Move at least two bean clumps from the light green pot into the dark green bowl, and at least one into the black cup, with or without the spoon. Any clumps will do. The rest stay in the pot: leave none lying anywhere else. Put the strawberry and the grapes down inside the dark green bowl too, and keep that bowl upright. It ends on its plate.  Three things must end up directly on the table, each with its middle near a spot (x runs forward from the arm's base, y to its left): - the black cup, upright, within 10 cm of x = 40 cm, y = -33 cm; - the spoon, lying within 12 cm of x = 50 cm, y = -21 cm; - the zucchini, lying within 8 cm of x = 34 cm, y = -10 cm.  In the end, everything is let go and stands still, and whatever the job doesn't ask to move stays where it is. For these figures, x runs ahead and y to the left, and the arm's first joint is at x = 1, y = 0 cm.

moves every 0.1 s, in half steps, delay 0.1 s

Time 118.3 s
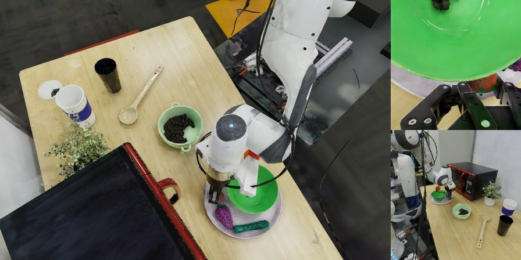C563 R513733311494598480477479405036e567596400

R493402518
R495380517
R500368514
R503404511
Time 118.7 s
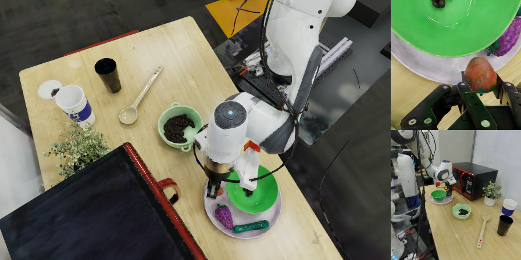C563 R512720312494598479477479405036e569591405

R506446508
R504484507
R500508506
R497512503
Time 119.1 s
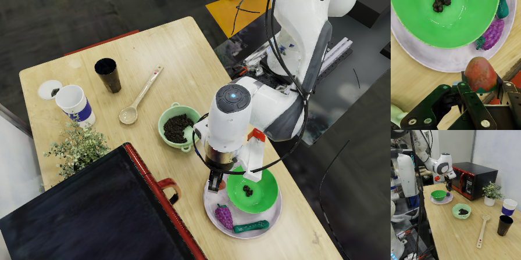C563 R513709313495598479477478405036e572587412

R496508499
R494504494
R494502494
R494502492
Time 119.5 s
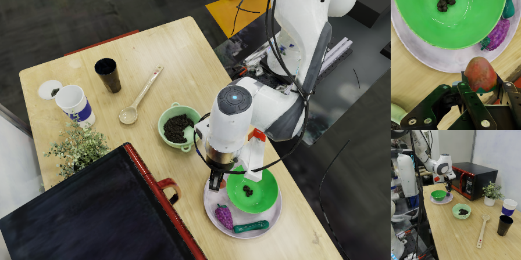C563 R513711314494598480477480405036e572587411

R494500492
R494498492
R496498493
R497500494
